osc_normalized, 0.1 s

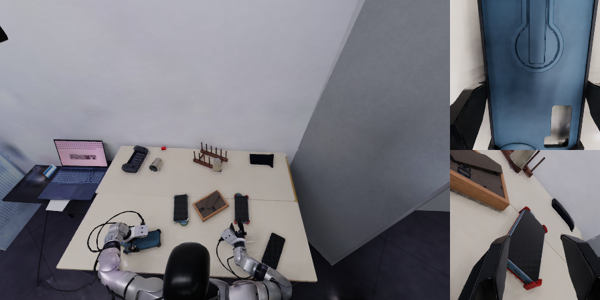R 325 -148 90, 98 9 -16, 18 -68 71, 45. L 263 329 21, 5 -24 -97, -98 -21 1, 79. Camera -101 -68 1036, 70 -3 -71, -2 -100 2

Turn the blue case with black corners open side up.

[-0.037, 0.015, -0.002, -0.089, -0.050, 0.049, -0.08, 0.001, -0.015, 0.039, 0.000, -0.004, -0.020, -0.56]
